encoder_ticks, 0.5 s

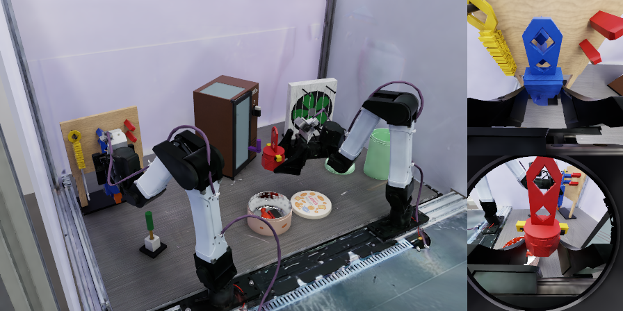R joints 26 100 28 83 -54 7, 274 -17 162, 16 98 11, 99 -16 4, 67. L joints 23 97 45 51 20 0, 469 439 178, 100 4 -3, 4 -100 1, 64. Camera -624 606 853, 75 -40 -52, -47 -88 0
2341,3189,2370,2993,1429,2127,67,2305,3153,2560,2624,2280,2051,64

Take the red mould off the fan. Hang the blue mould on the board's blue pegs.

2341,3189,2370,2993,1429,2127,26,2305,3169,2580,2616,2282,2051,23
